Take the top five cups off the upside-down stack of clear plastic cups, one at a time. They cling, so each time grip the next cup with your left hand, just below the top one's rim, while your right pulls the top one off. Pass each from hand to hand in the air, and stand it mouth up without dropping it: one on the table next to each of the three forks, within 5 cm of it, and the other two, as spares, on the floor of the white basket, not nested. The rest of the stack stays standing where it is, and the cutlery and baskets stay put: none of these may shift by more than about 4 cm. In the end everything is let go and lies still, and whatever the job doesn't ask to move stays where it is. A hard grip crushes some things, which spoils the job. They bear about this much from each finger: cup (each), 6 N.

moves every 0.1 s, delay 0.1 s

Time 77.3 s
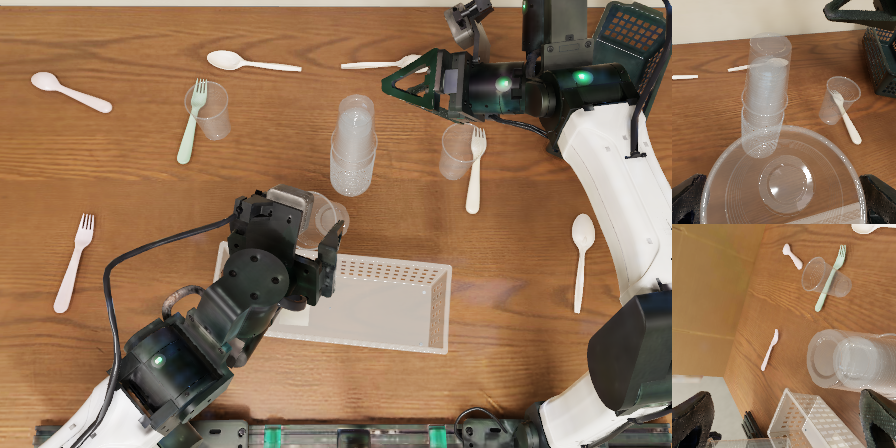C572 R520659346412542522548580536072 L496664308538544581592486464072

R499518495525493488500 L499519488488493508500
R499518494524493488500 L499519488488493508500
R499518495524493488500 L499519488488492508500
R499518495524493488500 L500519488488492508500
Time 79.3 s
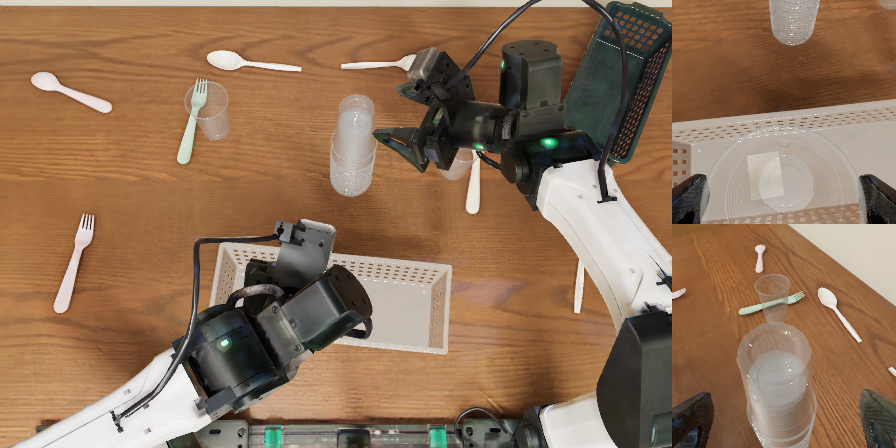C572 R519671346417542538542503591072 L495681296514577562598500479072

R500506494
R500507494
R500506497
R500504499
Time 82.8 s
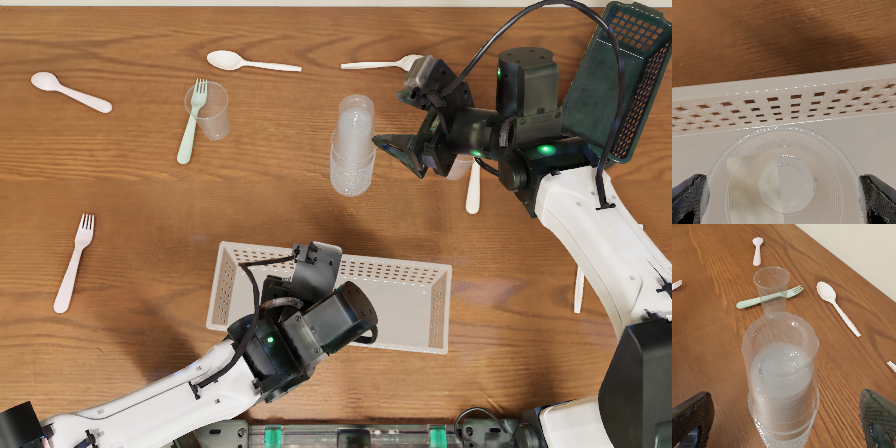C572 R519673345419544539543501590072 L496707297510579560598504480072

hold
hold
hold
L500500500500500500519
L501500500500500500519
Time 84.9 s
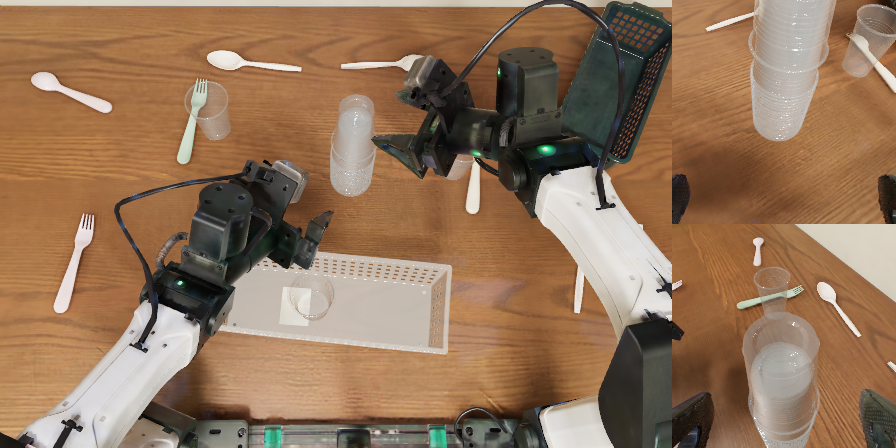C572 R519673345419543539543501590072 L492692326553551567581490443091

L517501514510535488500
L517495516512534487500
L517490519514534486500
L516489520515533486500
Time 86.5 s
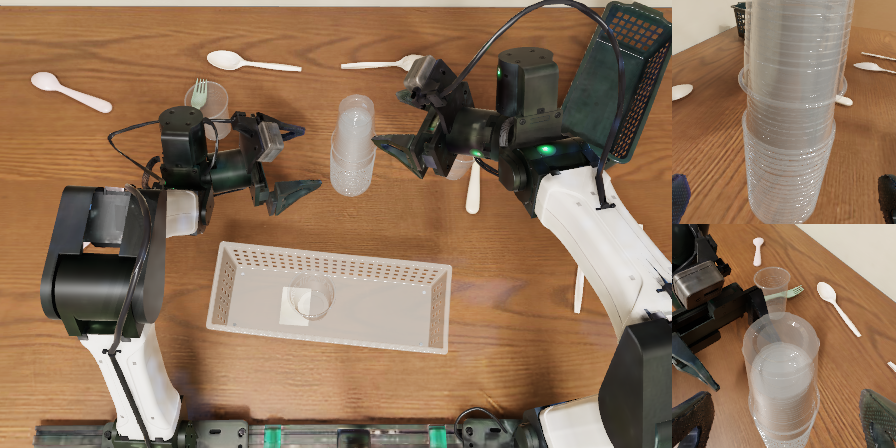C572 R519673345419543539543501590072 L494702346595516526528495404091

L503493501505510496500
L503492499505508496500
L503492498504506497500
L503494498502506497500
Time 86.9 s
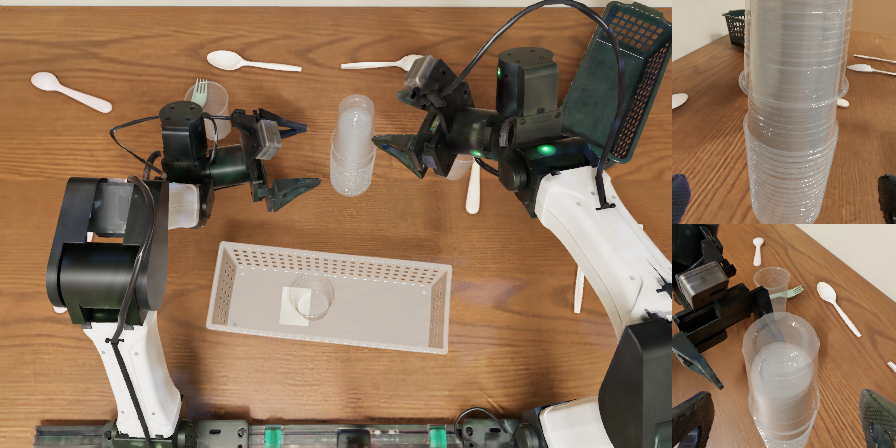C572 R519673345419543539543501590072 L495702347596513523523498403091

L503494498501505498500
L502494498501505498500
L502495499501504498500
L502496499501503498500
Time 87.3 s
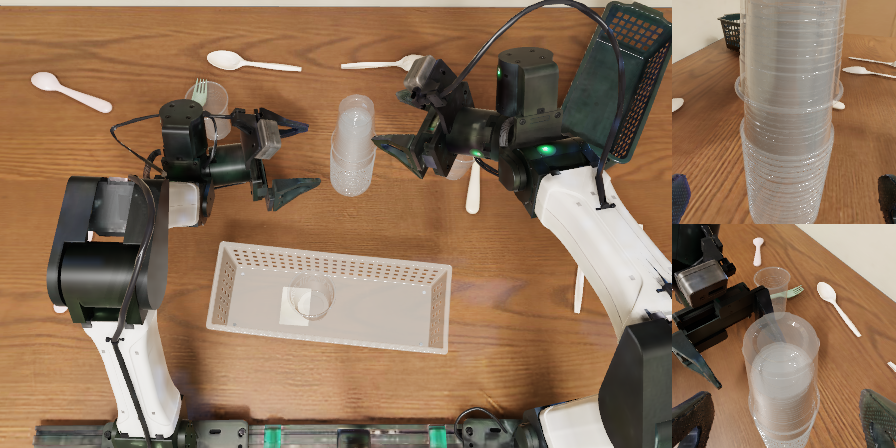C572 R519673345419543539543501590072 L495701346597512520521498402091

hold
hold
hold
hold
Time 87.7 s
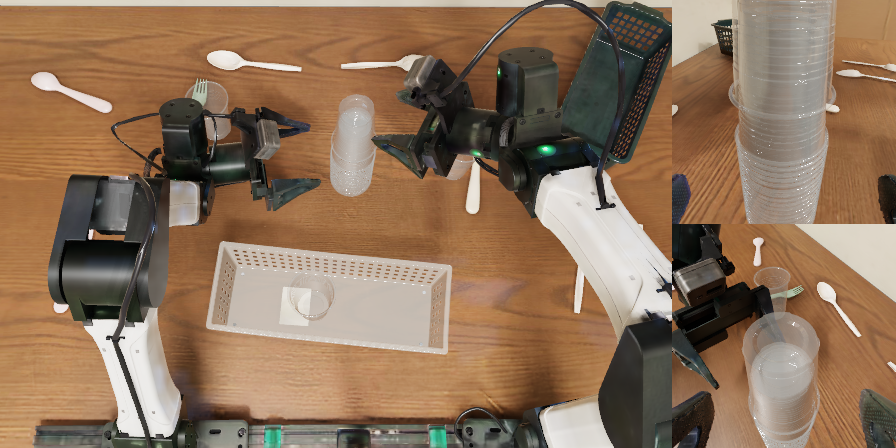C572 R519673345419543539543501590072 L495701346598510518518498402091

hold
hold
hold
R495501504501500500500 L507500505502499501500
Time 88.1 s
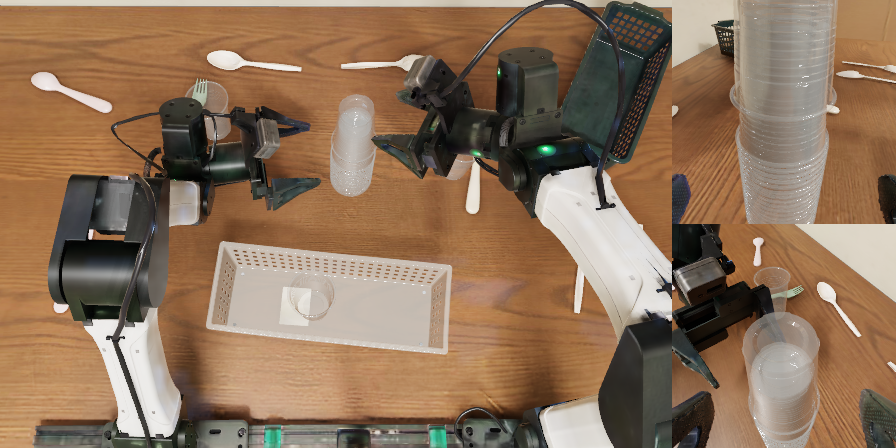C572 R519673345419543539543501590072 L495701346598510518518498402091

R489502509503501499500 L515500508503498501500
R484505511 L521501510502498501500
R483511513 L526503508
R485516517497504499500 L526504508498497501500
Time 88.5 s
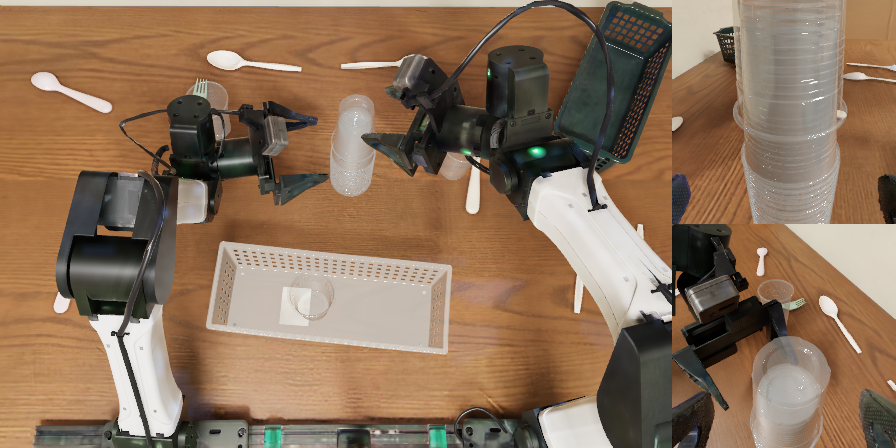C572 R514671345417541539541497591072 L499700348598509518518503402091

R486514519498504499500 L523503507499497501500
R491510518498504499500 L517503507498497501500
R492507516499504499500 L514503506498497501500
R493505516499504499500 L513503506499497501500
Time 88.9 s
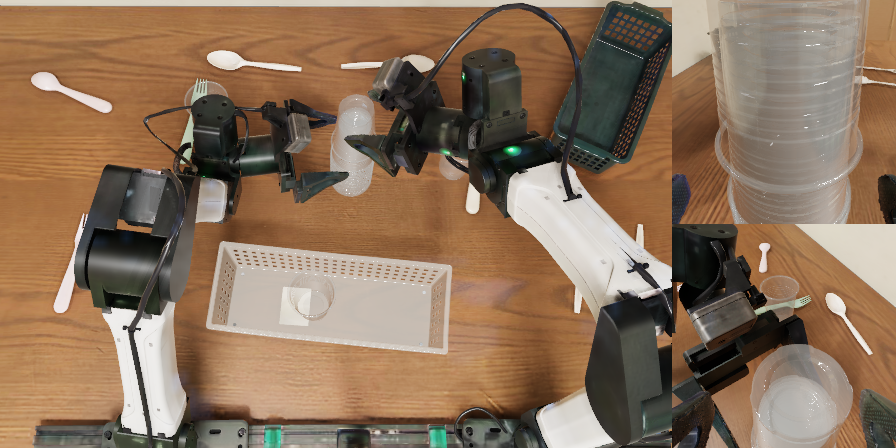C572 R509676347417542538541498591072 L506701349598510518518502402091

R493505515499504499500 L513503504
R494506515499504499500 L512503504
R495507513498503499500 L510504502498498500500
R496508511497503499500 L509505500498499500500
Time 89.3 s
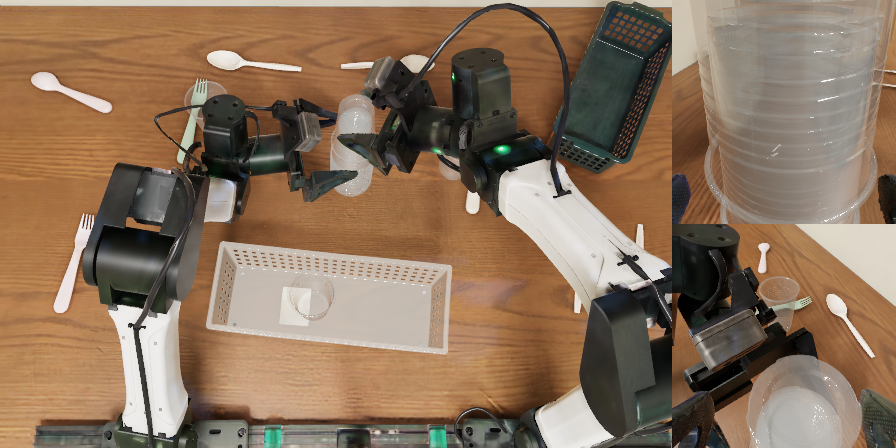C572 R507677348417542537541498591072 L509701350598510518518502402091

R497508509497502499500 L508507497496500501500
R498507509497503499500 L506506498497500501500
R499506509498503499500 L505504499
R499505509498503499500 L504503500
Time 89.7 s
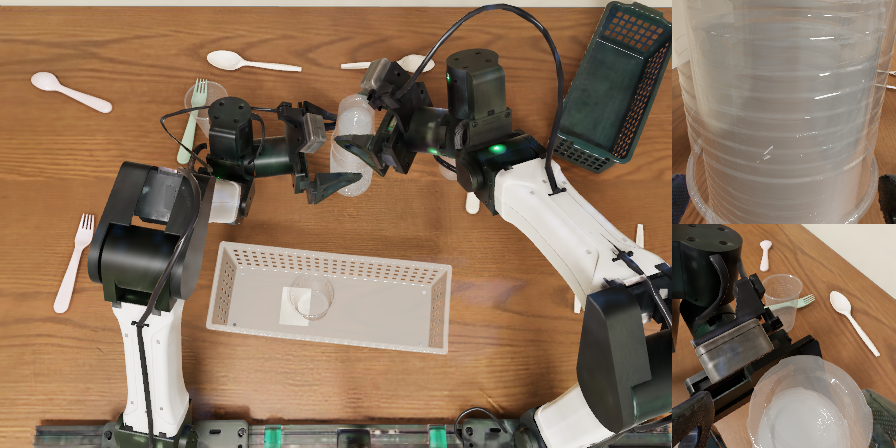C572 R506678348417542537540500592072 L511702349598510517517499402091

R500505509498503499500 L504503500
R500505510499503499500 L503502500
R500505510499503499500 L503502500
R500504509 L503502500
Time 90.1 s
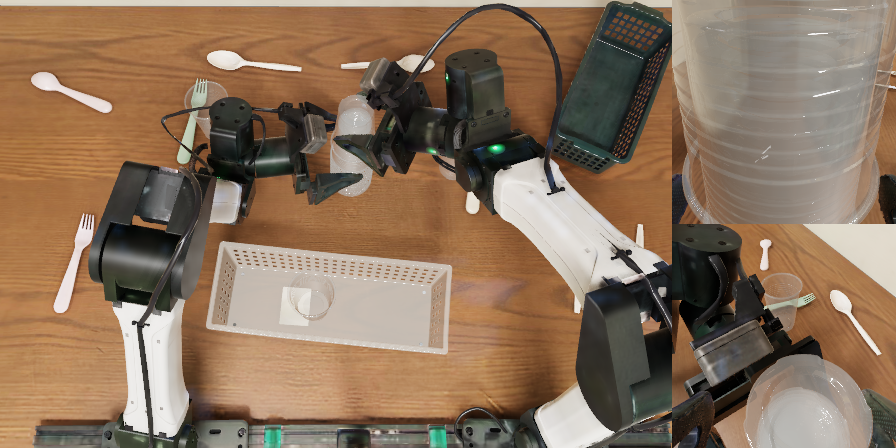C572 R506679348417543537541501591072 L511702349598510517517499401091

R500500506 L502502501
R500498504
R500498502
hold
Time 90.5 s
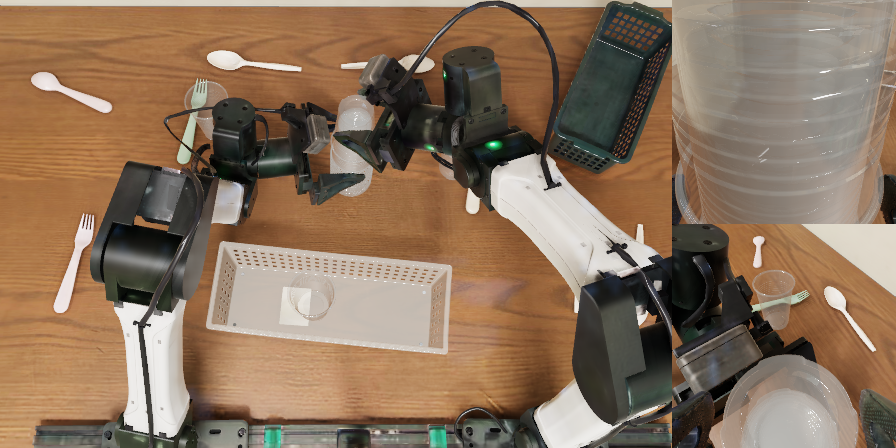C572 R506679350419544538543501590072 L512703349598511518518499402091

hold
hold
R500501500500499500482 L500500500500500500480
R500500500500499500482 L499500500500500500480
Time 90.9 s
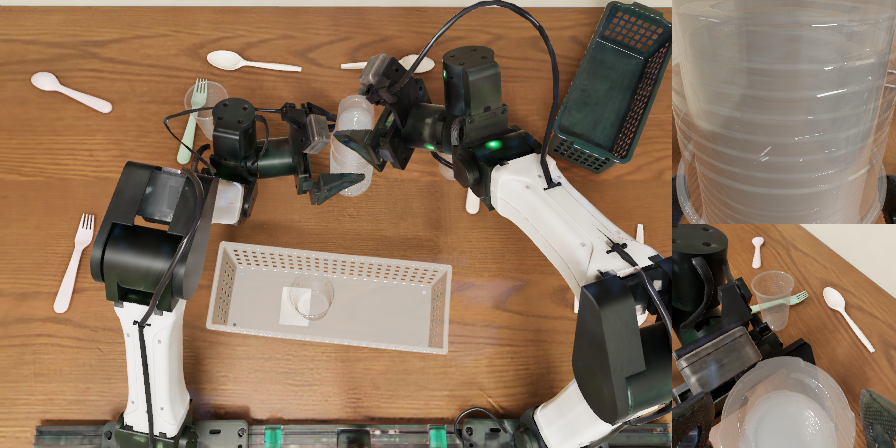C572 R506679350419544538543500590067 L512703349598511518518499402086

R500500500500500500491 L500500500500500500491
L500500499
L500500499
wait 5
R499494501
R499488502501500501500
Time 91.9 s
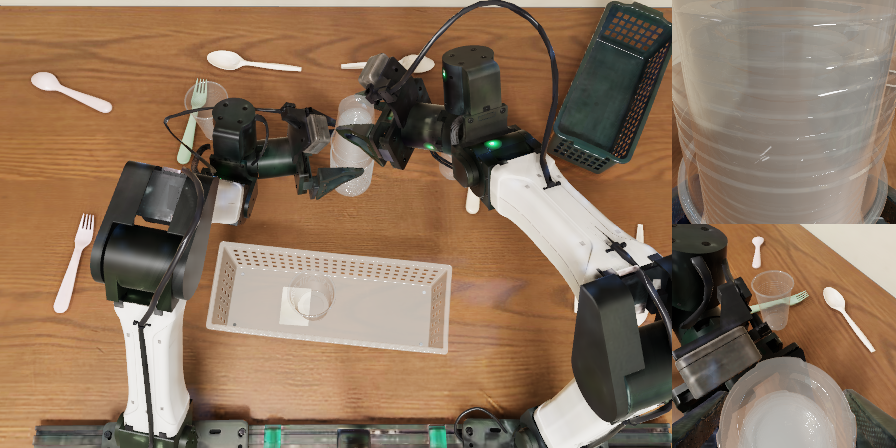C572 R506680350419544538543501590055 L512703349598511518518499402073

R499476503
R498464503503499501500
R499455502504499502500
R499450500505499502500
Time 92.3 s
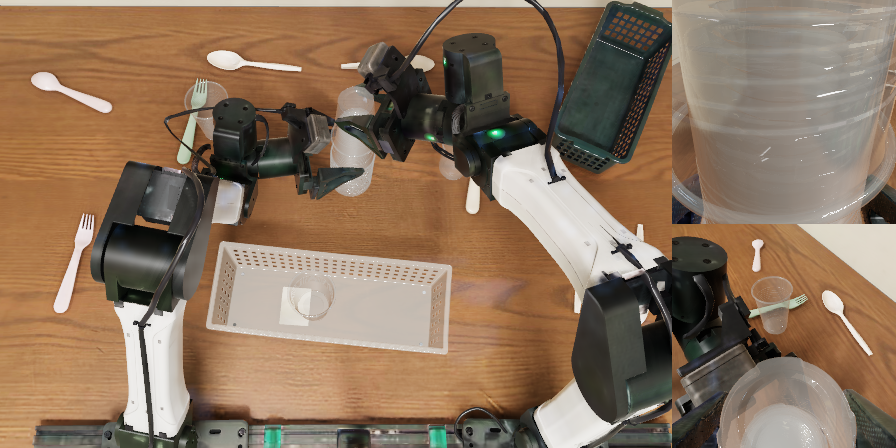C572 R506675351419545538543502590055 L512703349598511518518499402073

R501454497499501504500 L499500499500500500518
R503458495494503506500 L499500499500500500518
R503468494488505508500 L485498496500500500509
R502476493484505509500 L471495493
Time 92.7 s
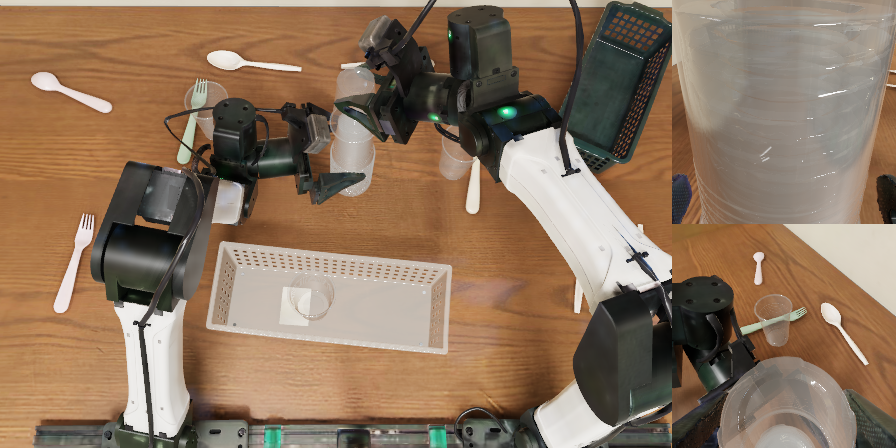C572 R505666352419545537545506589055 L512703349598511518518498402090

R501481494486504508500 L469494492
R502483495485505509500 L472473490505496498500
R503487495483505509500 L481457484507492497500
R504490496485504508500 L487458485506492498500
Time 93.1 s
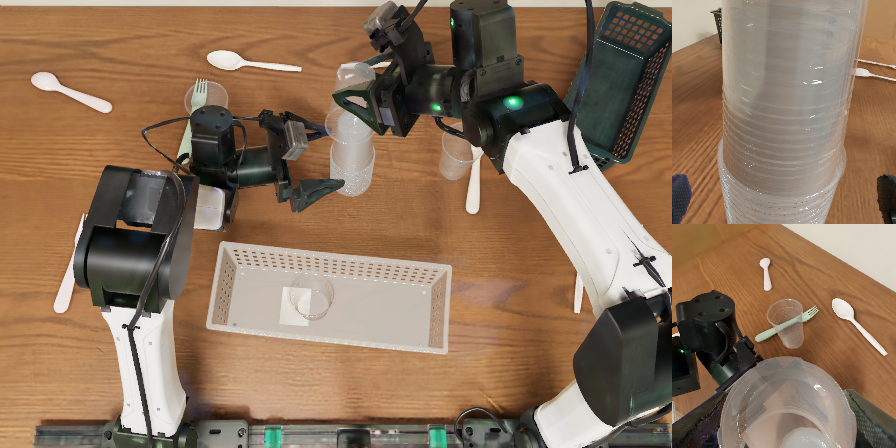C572 R505662350418546535549523584055 L503704346597512521522496402090

R504491497484505508500 L488458489502488498500
R504493498482506509500 L487459490501484498500
R504495498484505508500 L488464492501485498500
R504496499482505508500 L489461493502484497500
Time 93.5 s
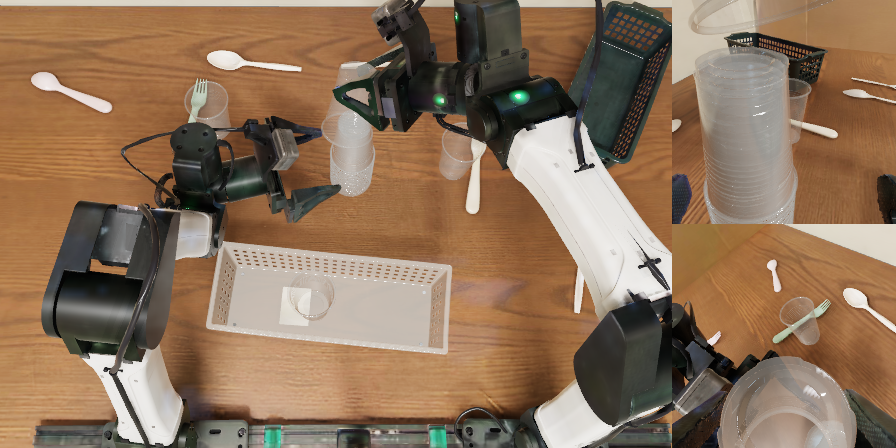C572 R505660350417546533551538577055 L501692340595509530530498405090

R505498498480505508500 L490461491501483497500
R504498499483504507500 L492465492501485497500
R504498499482505508500 L493461492501484497500
R504498499481505508500 L493463489500483497500
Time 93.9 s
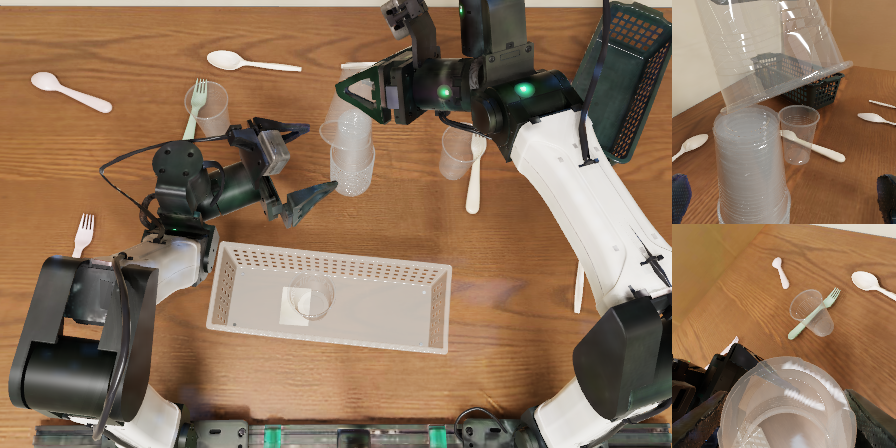C572 R506659349416546529553555565055 L498679336590506544544499410090

R504498499483505507500 L494467490500485498500
R504498499482505508500 L493463491502483497500
R504498498480505508500 L492465490501482497500
R504498498482504507500 L492469491501484497500
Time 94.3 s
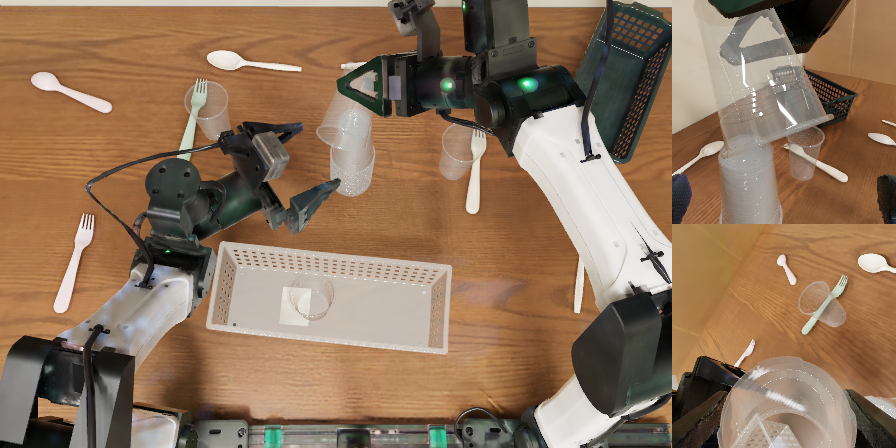C572 R506659349415546527553566554055 L498670331584505554554498416090

R504498499484504507500 L491468493503485497500
R504498499486504507500 L491475495501485498500
R504498499486503506500 L492478494501487498500
R504499499488503505500 L492479495502488498500
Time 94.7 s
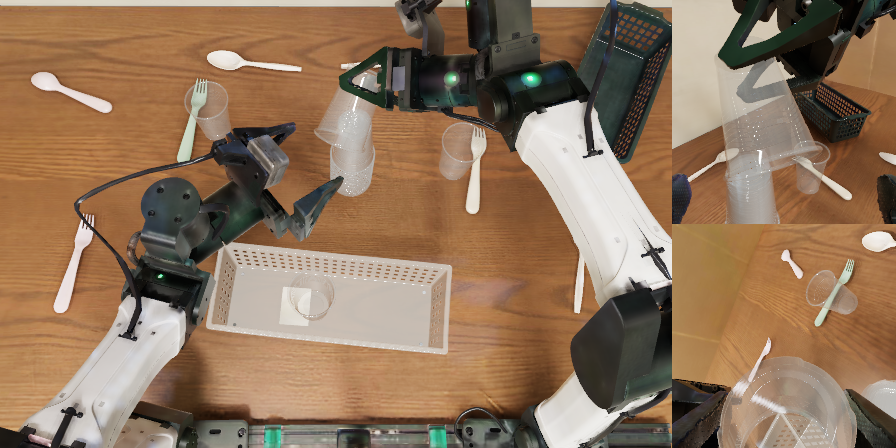C572 R507658348414545524551576540055 L498661327577503564564498423090

R504499499490502505500 L493482497501489498500
R503499499492501504500 L494487499501492498500
R504499499487503506500 L494490501502494498500
R505499499482505507500 L495492501502496499500
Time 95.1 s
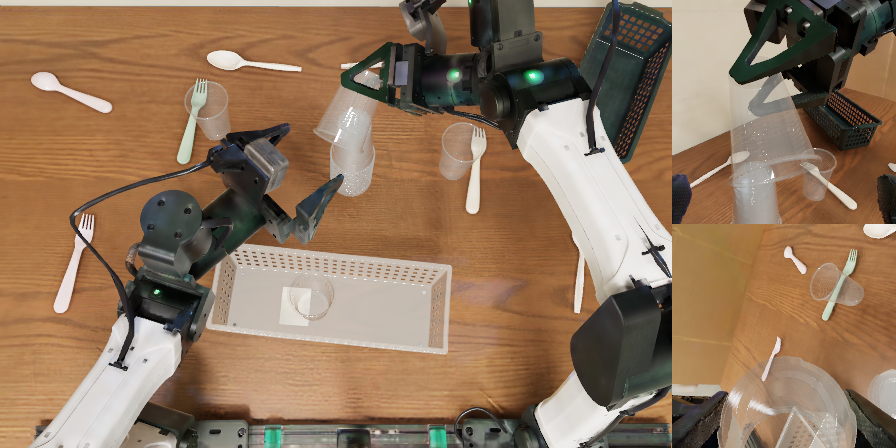C572 R507658348413544522550581532055 L497657326572503569570497428090

R506499498477506509500 L496493500502497499500
R506498498475507510500 L497493499502498499500
R505498498474507511500 L497493499
R505498497473507511500 L498495499
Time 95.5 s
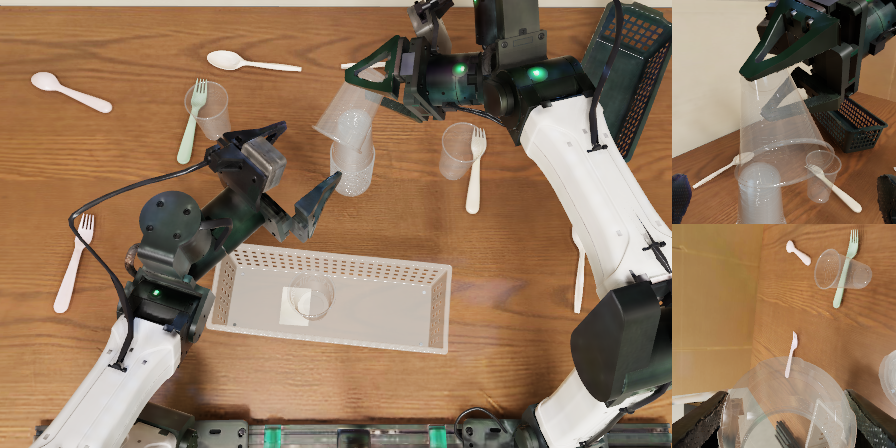C572 R508658348412543520545588512055 L496657326571502571571498430090

R505498497473507511500 L499497500
R505499497472507510500
R505501497472507510500
R505502497472507510500
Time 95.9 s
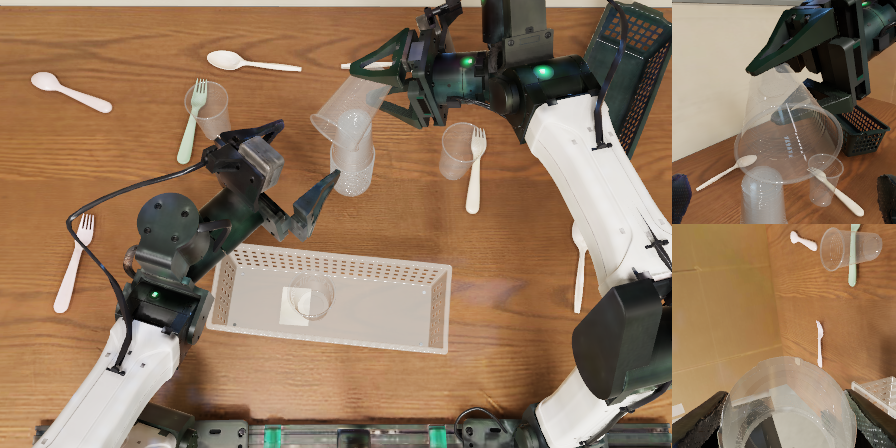C572 R509656347409539517536592483055 L496656326570501572572498430090

R506502496472507511500
R506504496471507511500
R507507494470507510500
R506505493470507510500
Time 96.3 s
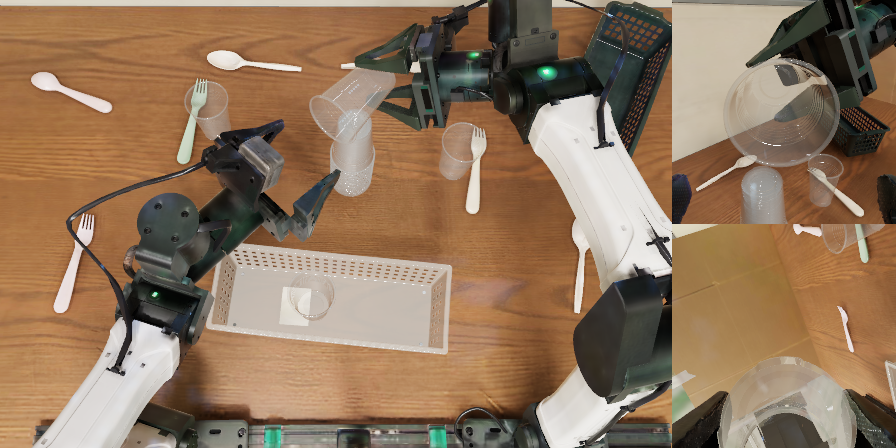C572 R509655348408535516527589462055 L496656326570501572572498430090

R505504493477505508500
R505503493485503505500
R505501493491501503500
R505500494495500502500
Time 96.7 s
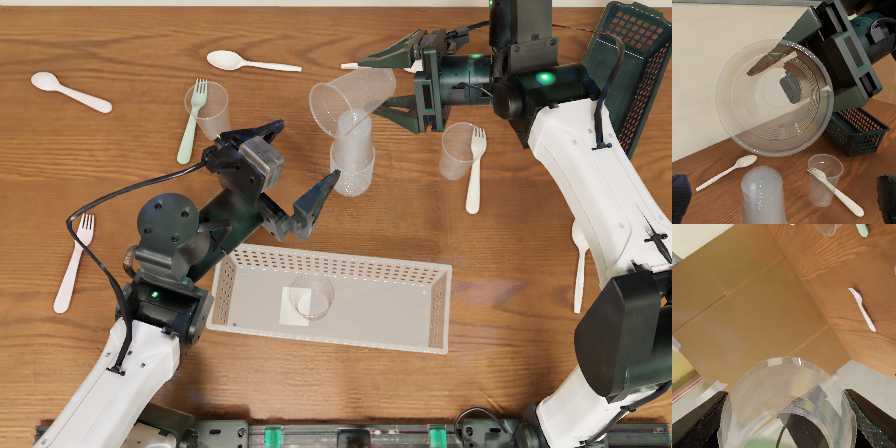C572 R510657347406532514519581444055 L496656326570501572572498430090

R505500494497500502500
R505500494
R504499495
R502495496
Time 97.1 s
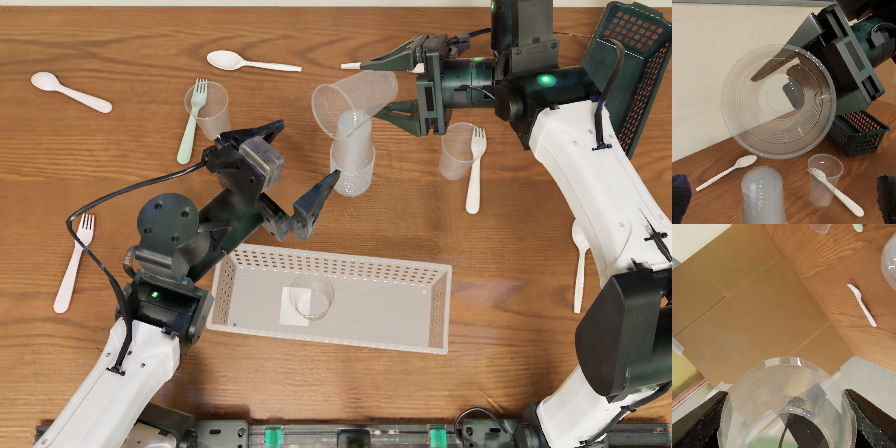C572 R510658347406532514518578441055 L496656326570501572572498430090

R501494496
R501495497
hold
hold
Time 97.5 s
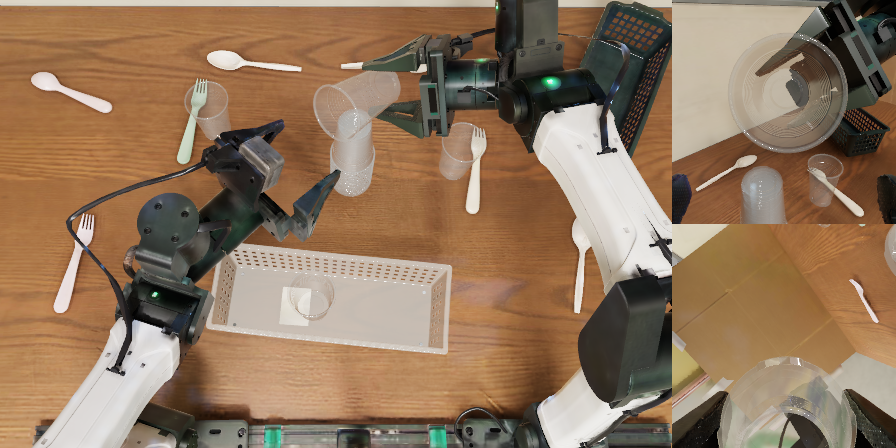C572 R511656346406531513518579441055 L496656326570501572572498430090

R500502501
R500502501
R500502501
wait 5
L504493507503497499500
L508487514506495497500
L511491520504495498500
L512499523500495499500
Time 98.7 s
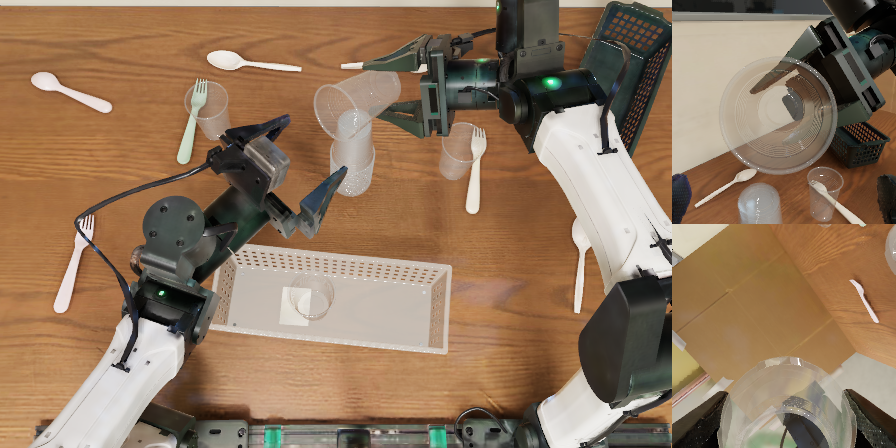C572 R511656346406531513517579442055 L498653327570496572572500430090

L507500518499496499500
L507495515
L507491514499498500500
L507491512
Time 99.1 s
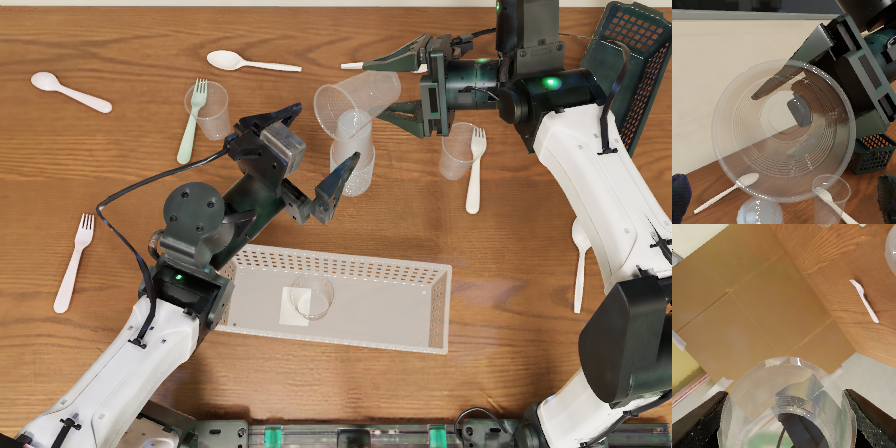C572 R511656346406531513517579442055 L501653331568496573573499432090

L506490512
L507490512499500501500
L507490512498500501500
L507493510
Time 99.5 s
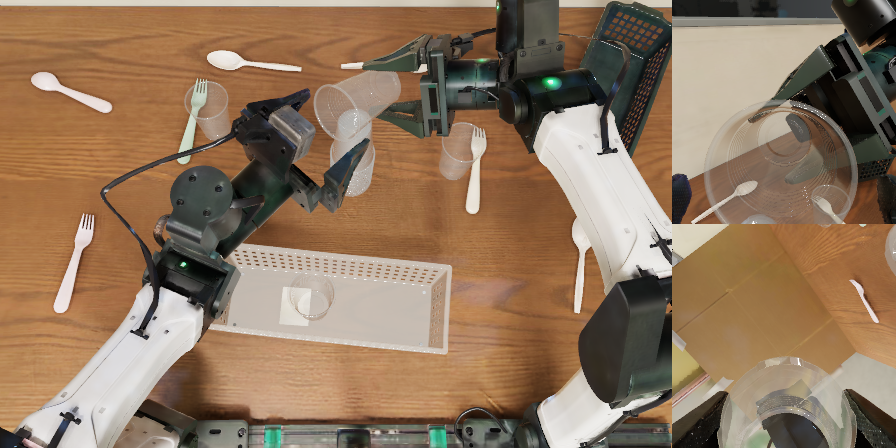C572 R511656346406531513517579442055 L504649334568497573573499432090

L506497507
L503500506
L501502506
L501501506
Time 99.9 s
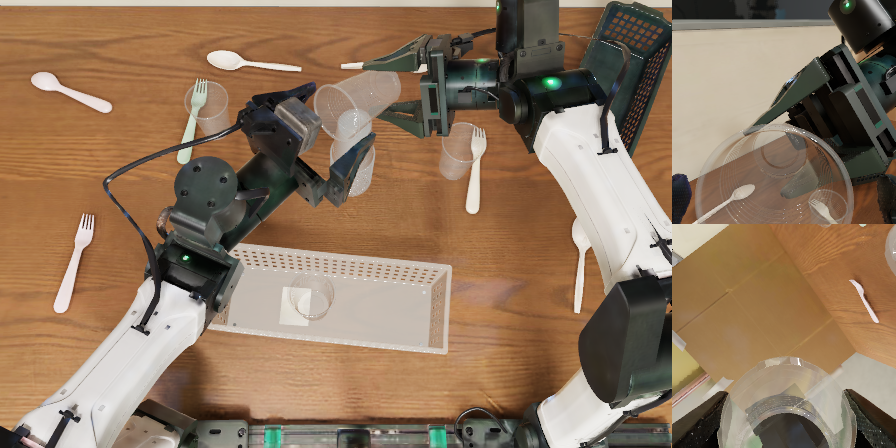C572 R511656346406531513517579442055 L505648334569497572572499431090

L501501506
L500501506
L500501505
L500501504
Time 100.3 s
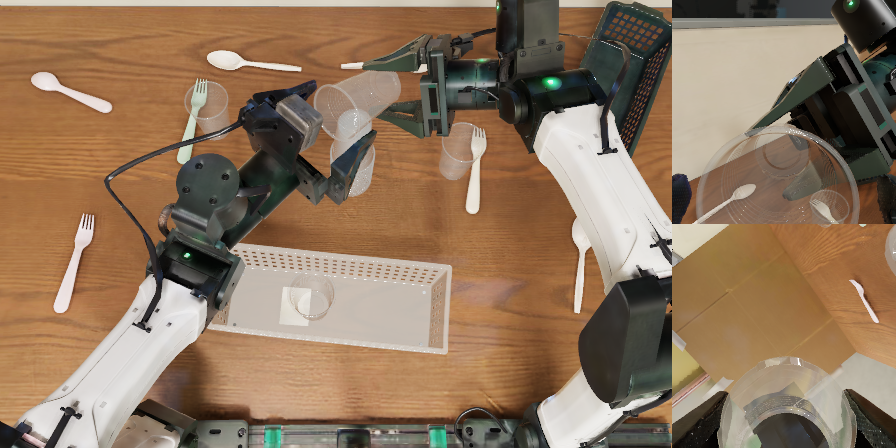C572 R511656346406531513517579442055 L505648335569498573573499431090

L500500502
hold
hold
hold
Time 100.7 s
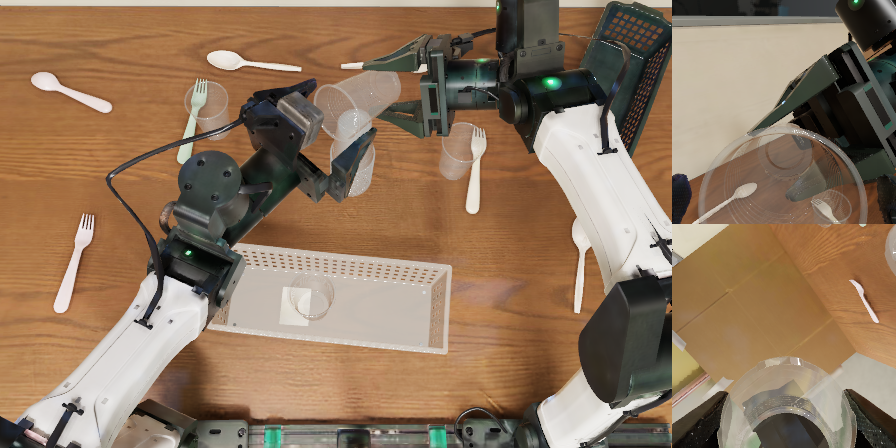C572 R511656346406531513517579442055 L505648336568498573573499432090

L500500500500500500481
L500500500500500500481
L500500500500500500491
hold
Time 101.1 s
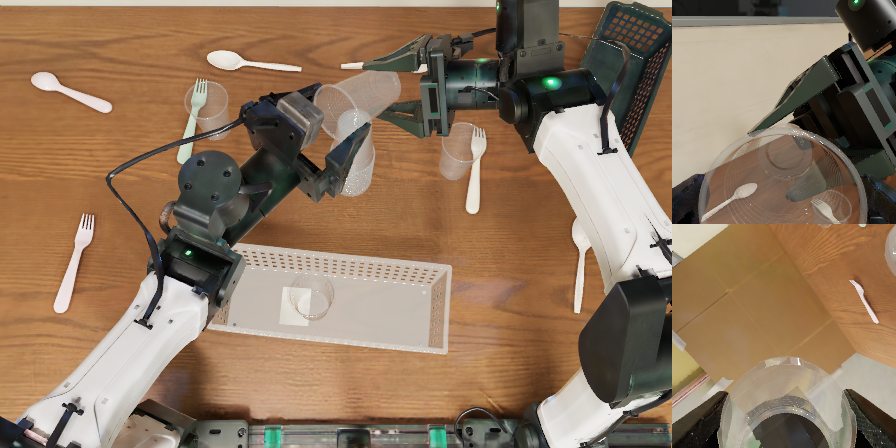C572 R511656346406531514518579442055 L505648336568498573573499432073

hold
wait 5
R500500500500500500538
R500500500500500500538
R500500500500500500518
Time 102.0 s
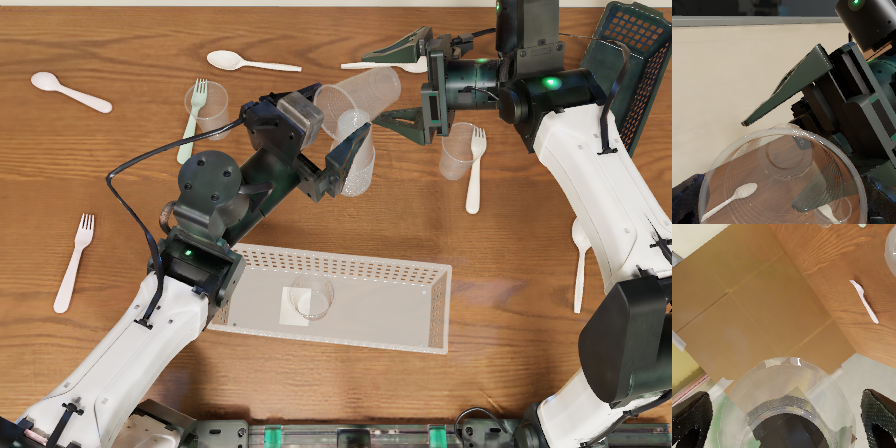C572 R511656346406531514518579442082 L505648336568498573573499432073

hold
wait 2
R515499498503499499500 L495499490498500502500
R529497496506498498500 L491499480496500504500
R526494497507497499500 L491492480
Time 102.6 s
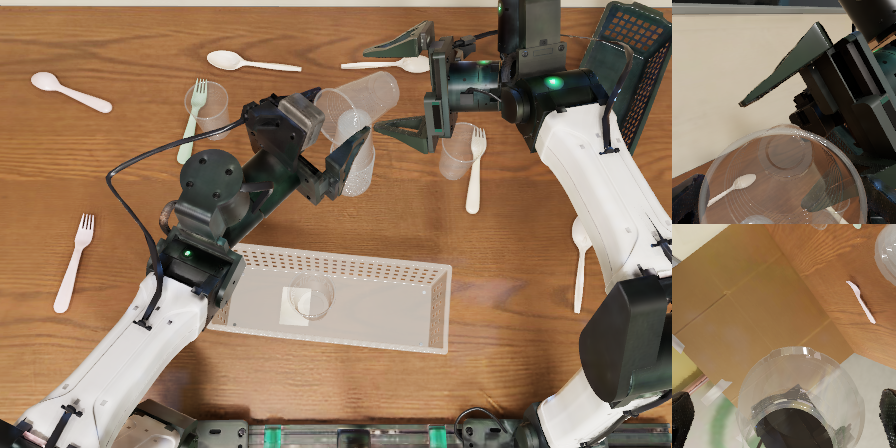C572 R514658345407533514519578440091 L505651335568504573573497432072

R513489499518493499500 L497492479500501504500
R501488498524490498500 L504507480494501508500
R499492498527488497500 L508512479492501511500
R499495499529488496500 L508502480495500511500
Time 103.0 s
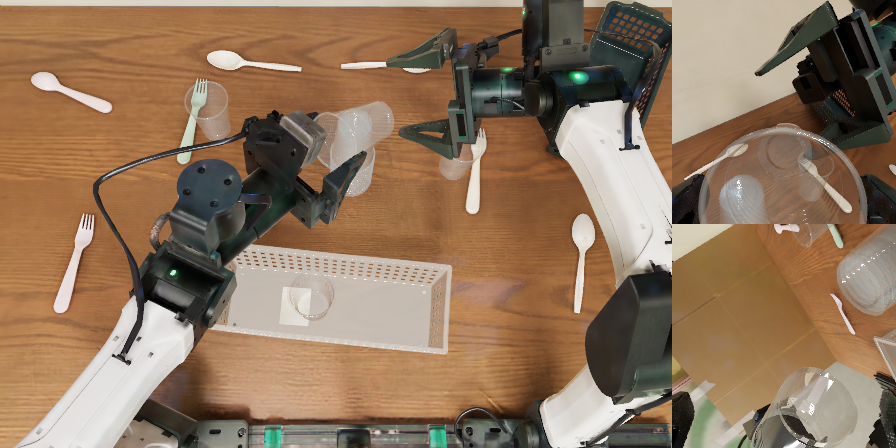C572 R519660345408536514524583450091 L505654328568516571573495431072

R499497500530488495500 L508498481496499510500
R500498500530489495500 L508499483496499510500
R500501500529490494500 L508502484495499511500
R500505500528490493500 L507504485494498511500
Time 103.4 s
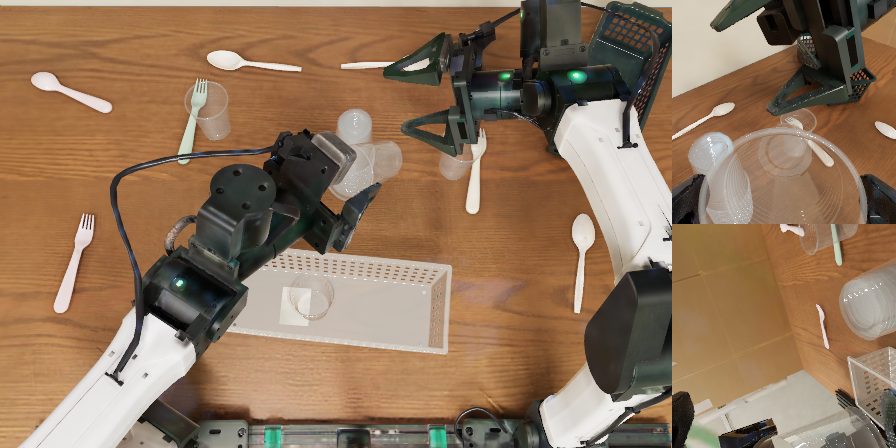C572 R520662345408536514533592477091 L509658321566535566572495431072

R499507500528490492480 L508504485494498511500
R499508499528490492480 L509507487493498511500
R498509499527490492490 L509511488492498511500
R497509498527490492500 L510513489491498511500
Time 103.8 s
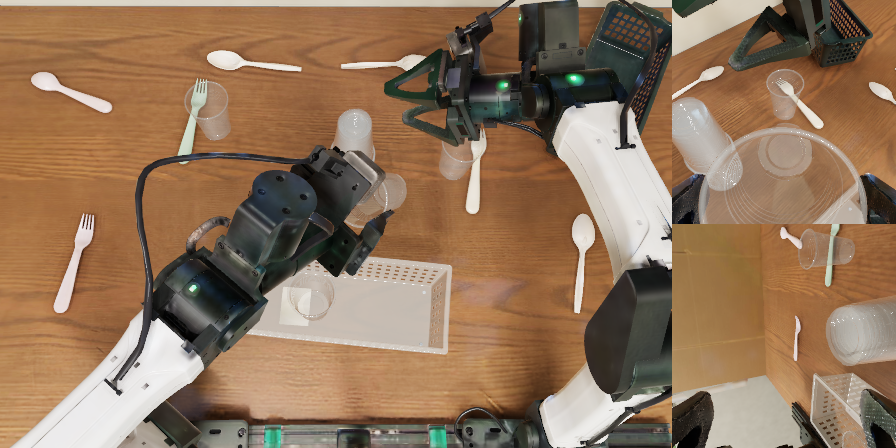C572 R520665345409539515540591504072 L513662314561551561571498430072

R497507498528490493500 L510513488490497510500
R497506497528490493500 L511512488490497510500
R496504496527489492500 L510512488490497510500
R496501495528489492500 L511512488490497509500
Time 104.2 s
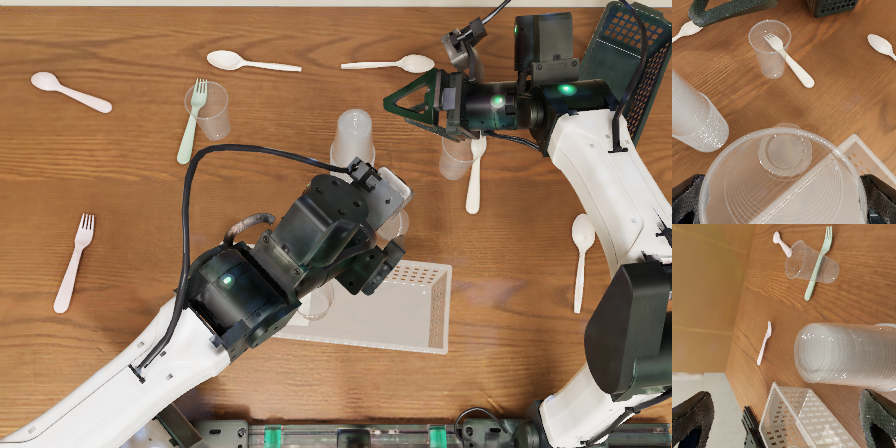C572 R521671346411542518546584530072 L517668308552567552571500430072

R495500495529489492500 L511512488490497509500
R495501495529489493500 L512513487490497509500
R494497494529489493500 L513514487489497510500
R495495494529489493500 L513514486489497510500
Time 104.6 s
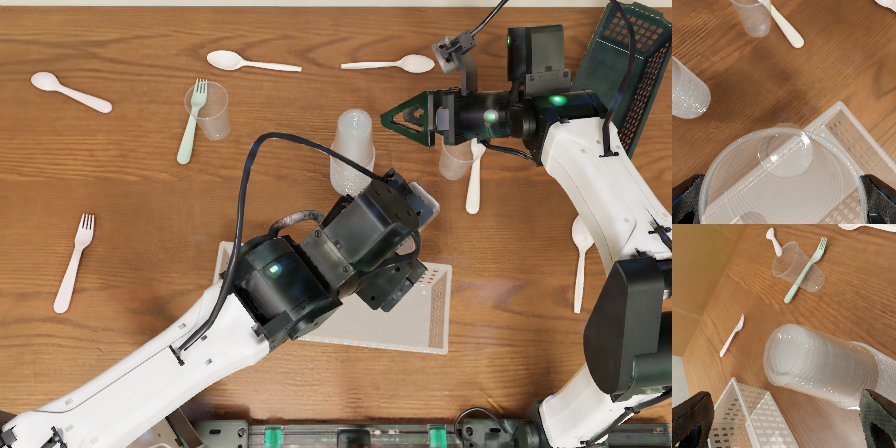C572 R521676347413544520548569554072 L520673302542580542571500430072

R495494494529489493500 L513514487489497509500
R495493494529489493500 L513514487490497509500
R495490494522492495500 L509509492493497505500
R494489494520492495500 L508509493494497505500
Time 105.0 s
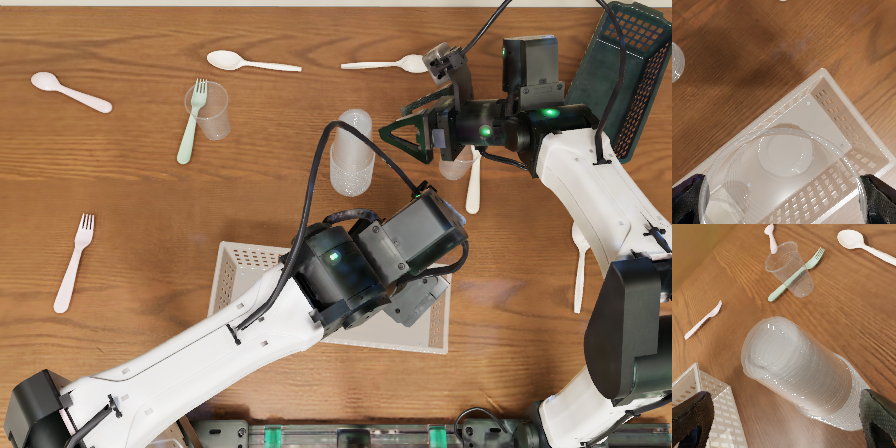C572 R521680347414545524545547575072 L525678297530590531571500430072

R494489494519493496500 L506508492494497505500
R495489494518493496500 L508509491494498505500
R495489494515494497500 L506509493495498504500
R495489495517494497500 L504505497496498502500
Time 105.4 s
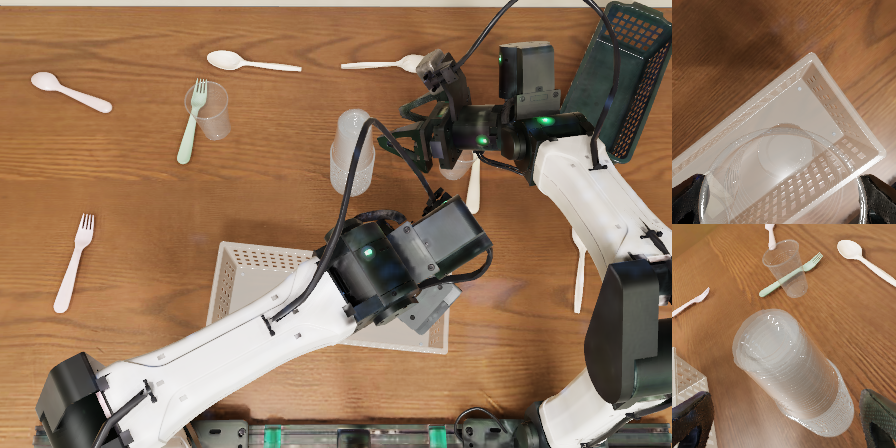C572 R521682347415546525543535583072 L527680295524593526572500431072

R494491495520493496500 L502503499
R494490494518493496500 L501502499
R494491494519492496500 L500502498
R495491495521492495500 L500503498
